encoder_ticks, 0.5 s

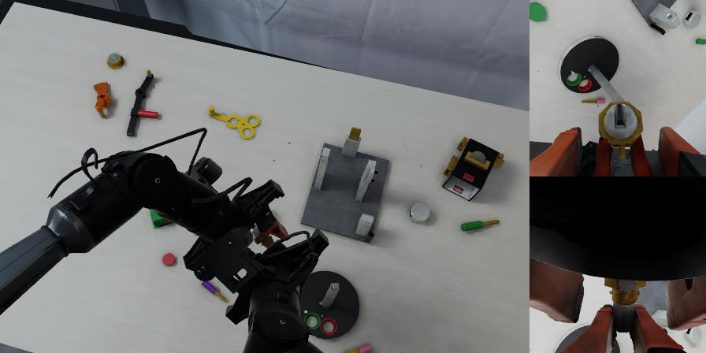R joints 64 93 -67 -41 49 27, 271 4 202, 65 14 -75, 67 -57 48, 13. L joints -20 93 -72 -40 59 -51, 278 22 213, 7 -61 -79, 63 -58 51, 52. Camera 68 -32 895, 41 10 -91, 25 -97 0
2775,3102,1285,1578,2602,2355,13,1823,3101,1226,1594,2715,1472,52

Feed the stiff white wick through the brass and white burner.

2761,3097,1291,1564,2570,2352,10,1921,3001,1259,1612,2748,1467,53
